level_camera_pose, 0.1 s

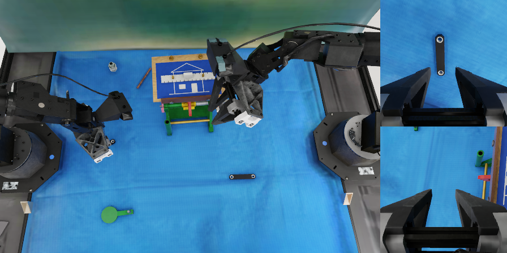R 55 535 237, -58 77 -27, -20 19 96, 30. L -251 709 228, 1 100 1, 52 1 -86, 32. Camera 771, 0 93 36, 100 0 0
R514634309442577473480519596030 L437677307501600501552501414032

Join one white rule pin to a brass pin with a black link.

R516640304450582472481521596031 L436679307500600500553500415032
